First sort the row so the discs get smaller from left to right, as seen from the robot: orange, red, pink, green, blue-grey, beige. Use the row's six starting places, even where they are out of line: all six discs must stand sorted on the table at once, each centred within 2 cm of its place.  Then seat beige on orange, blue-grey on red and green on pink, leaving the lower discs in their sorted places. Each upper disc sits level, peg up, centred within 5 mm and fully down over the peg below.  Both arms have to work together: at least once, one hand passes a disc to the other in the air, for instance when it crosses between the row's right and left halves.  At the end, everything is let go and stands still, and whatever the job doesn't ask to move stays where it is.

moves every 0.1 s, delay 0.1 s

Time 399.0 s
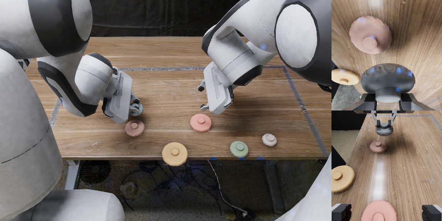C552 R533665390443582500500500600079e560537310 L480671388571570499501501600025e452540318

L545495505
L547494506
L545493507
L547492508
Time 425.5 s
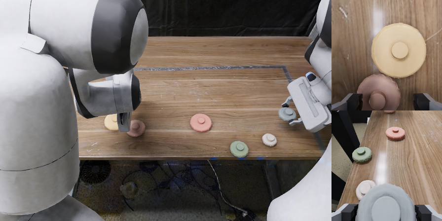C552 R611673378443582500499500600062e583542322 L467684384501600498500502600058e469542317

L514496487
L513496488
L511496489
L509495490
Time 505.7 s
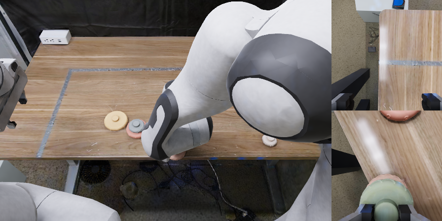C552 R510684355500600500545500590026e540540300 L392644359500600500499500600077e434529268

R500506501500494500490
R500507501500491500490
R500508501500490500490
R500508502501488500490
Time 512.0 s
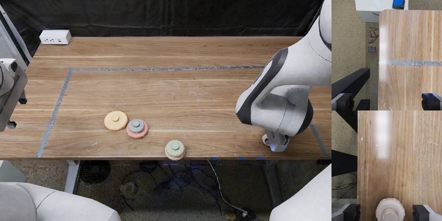C552 R591682364501600501499499600058e574535310 L392644359500600500499500600077e434529268

R516505505
R515504504
R512504504
R511503503
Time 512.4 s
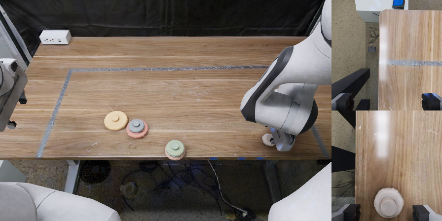C552 R596683365502600501499499600058e576536312 L392644359500600500499500600077e434529268

R510503503
R509503503
R508503503
R505503503
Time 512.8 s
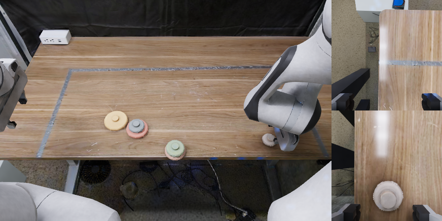C552 R599683365502600501499499600058e577536313 L392644359500600500499500600077e434529268

R503502503
R501502502
R500502502
R500502502
R500502502
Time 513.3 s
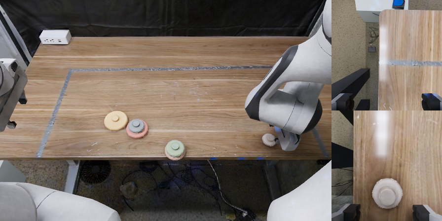C552 R600683365502600501499499600058e577536313 L392644359500600500499500600077e434529268

R501502501
hold
hold
hold
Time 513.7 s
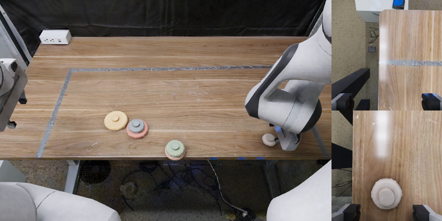C552 R600684366500600501499499600058e578537314 L392644359500600500499500600077e434529268

hold
hold
hold
R499506500
R499512500
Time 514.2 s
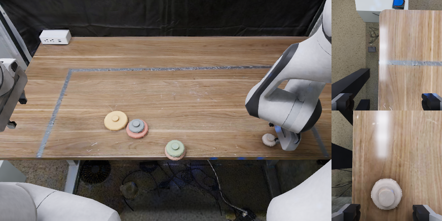C552 R600684366500600500499500600058e578537315 L392644359500600500499500600077e434529268

R500516500
R502515501
R504514501
R504512502
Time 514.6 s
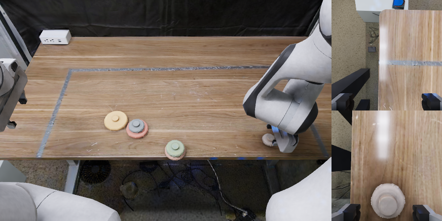C552 R599687365498600499499501600058e579539317 L392644359500600500499500600077e434529268

R504511502
R503509502
R503509502
R504509502
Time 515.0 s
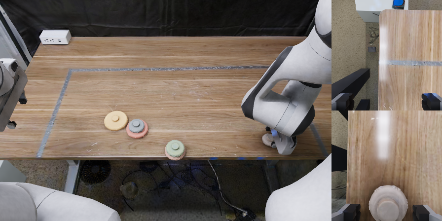C552 R599691365498600499499501600058e580541321 L392644359500600500499500600077e434529268

R504507502
R504505502
R504503502
R503501503
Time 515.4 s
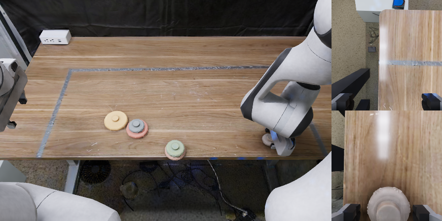C552 R599692365498600499499501600058e581542322 L392644359500600500499500600077e434529268

R503500503
R503500502
R503500501
hold
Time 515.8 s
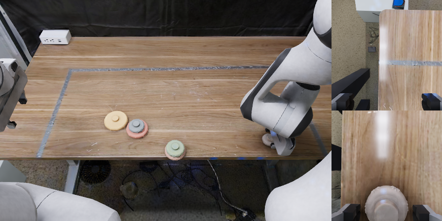C552 R599692366499600500499500600058e581542323 L392644359500600500499500600077e434529268

hold
hold
hold
hold
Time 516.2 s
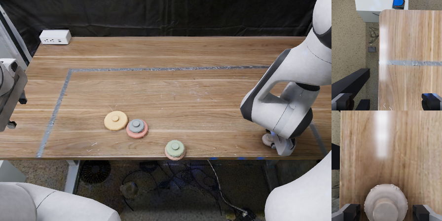C552 R600693366500600500499500600058e581543323 L392644359500600500499500600077e434529268

hold
R499499499500500500460
R499499499500500500460
R499499499500500500460
R499499499500500500475
